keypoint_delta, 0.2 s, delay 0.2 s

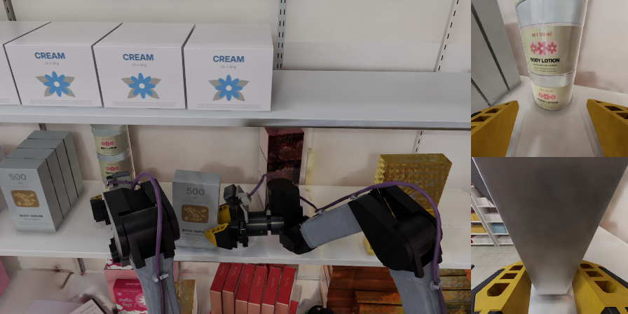R -57 600 693, -99 11 6, 6 -3 100, 45. L -305 617 836, -32 7 94, 95 0 32, 92. Camera 662, 0 51 86, 100 0 0

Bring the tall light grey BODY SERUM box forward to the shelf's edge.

R499529500503504473500512506 L500500500504500501496500498
